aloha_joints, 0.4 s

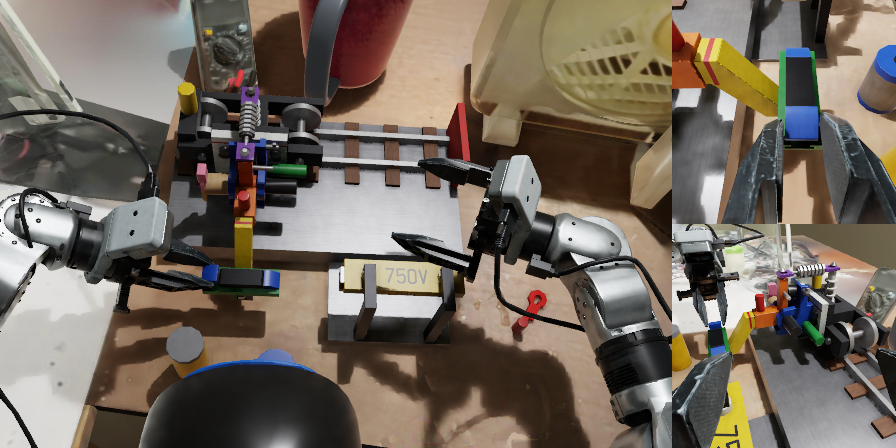R joints -31 -79 22 4 78 1 58, 314 -146 159, 39 91 -10, 92 -40 1, 81. L joints -51 64 -29 -4 -44 24 -74, 272 66 80, -5 -88 -47, -100 6 -1, 18. Camera -3 -2 716, 46 -10 -88, -5 -99 9
[-0.882, 1.116, -0.507, -0.063, -0.763, 0.413, -1.284, 0.21, -0.545, -1.383, 0.392, 0.069, 1.363, 0.012, 1.012, 0.99]

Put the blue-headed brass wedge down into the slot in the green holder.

[-0.875, 1.107, -0.523, -0.055, -0.748, 0.406, -1.282, 0.00, -0.545, -1.383, 0.392, 0.069, 1.363, 0.012, 1.012, 1.00]
